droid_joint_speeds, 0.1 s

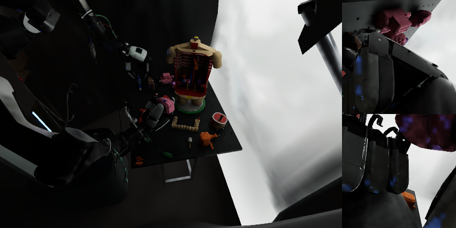R joints -59 -76 59 -159 -75 -78, 421 -162 209, 62 -55 56, -76 -61 24, 41, tips 50 112 75, 54 47 80, 28 80 14, 41 79 -2, 54 79 -14. L joints 65 -37 42 -27 -46 62, 351 227 55, -9 -68 -72, 99 -13 0, 37, tips 39 -105 75, 39 -42 77, 23 -73 15, 37 -72 0, 52 -72 -12. Camera 352 -564 630, 14 64 -76, 97 -23 -2

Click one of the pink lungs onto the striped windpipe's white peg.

[0.00, -0.01, 0.00, 0.00, 0.00, 0.00, 0.74, 0.000, 0.000, 0.000, 0.000, 0.000, 0.000, 0.000, 0.000, 0.000, 0.000, 0.000, 0.000, 0.000, 0.000, 0.000, 0.01, -0.07, -0.03, -0.11, -0.06, 0.13, 0.66, 0.000, 0.000, 0.000, 0.000, 0.000, 0.000, 0.000, 0.000, 0.000, 0.000, 0.000, 0.000, 0.000, 0.000, 0.000]
